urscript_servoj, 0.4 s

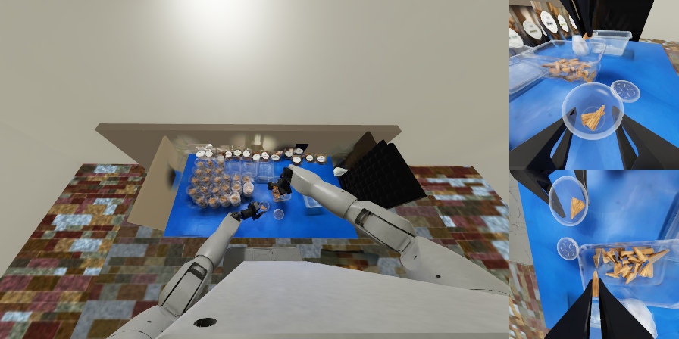R joints -32 -28 64 68 25 -27 70, 492 -121 120, -19 8 -98, 98 9 -18, 9. L joints 0 13 -30 -53 -1 -27 35, 420 -5 43, 40 -85 -34, -90 -43 0, 56. Torso joints -463. Base. Camera 160 58 1001, 50 0 -86, 0 -100 0
servoj([-0.5500, -0.4918, 1.1186, 1.1870, 0.4363, -0.4790, 1.2195]) # right
rq_move(229) # right
servoj([0.0032, 0.2184, -0.5270, -0.9215, -0.0154, -0.4694, 0.6107]) # left
rq_move(97) # left
set_torso([-0.463])
set_base([0.000, 0.000, 0.0000])

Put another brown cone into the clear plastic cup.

servoj([-0.4563, -0.3877, 1.0644, 1.2132, 0.3605, -0.6968, 1.2104]) # right
rq_move(233) # right
rq_move(104) # left
set_base([0.000, 0.000, 0.0003])
